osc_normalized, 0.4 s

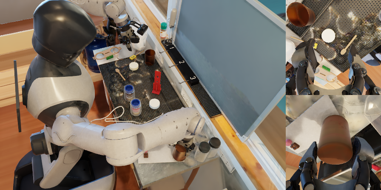R 440 -382 88, 0 0 -100, 64 -77 0, 66. L 426 261 213, 27 -26 -93, -70 -71 0, 60. Camera 106 -749 1082, 22 58 -78, 93 -36 0

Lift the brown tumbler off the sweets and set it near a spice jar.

[0.003, -0.001, -0.056, 0.000, 0.000, 0.000, 0.59, 0.000, 0.000, 0.000, 0.000, 0.000, 0.000, -0.01]
